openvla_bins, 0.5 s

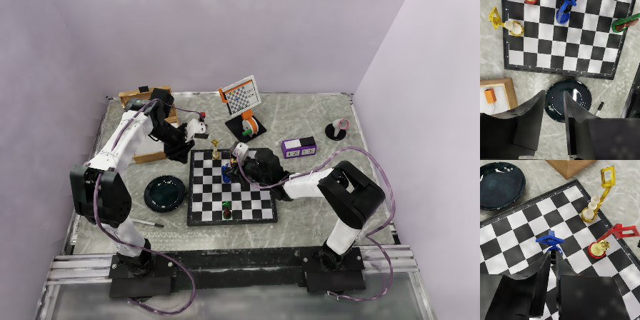R -36 42 982, -83 -19 52, 46 -76 46, 7. L -180 -14 904, 53 42 74, 16 81 -56, 25. Camera 953, 2 -52 -86

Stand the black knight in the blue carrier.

124 127 128 128 128 127 0 128 128 128 128 128 128 75
